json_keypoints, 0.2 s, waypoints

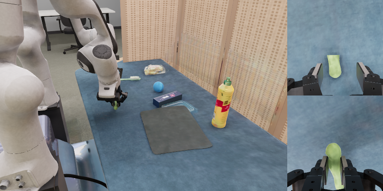R 340 30 52, 17 37 -91, -92 40 -1, 16. L 367 252 52, -4 -37 -93, -100 8 1, 44. Camera 184 -825 573, 29 83 -48, 94 -33 0
{"right": {"points": [318.7, -13.8, 161.9, 355.9, 23.0, 52.4, 323.2, 37.2, 51.9]}, "left": {"points": [371.8, 295.9, 163.5, 335.1, 254.2, 52.4, 399.3, 249.2, 51.7]}}

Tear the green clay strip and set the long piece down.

{"right": {"points": [315.4, -91.1, 168.4, 339.6, -45.3, 59.7, 320.3, -40.0, 59.5]}, "left": {"points": [368.7, 282.3, 153.3, 336.4, 249.1, 38.1, 400.1, 247.9, 38.2]}}
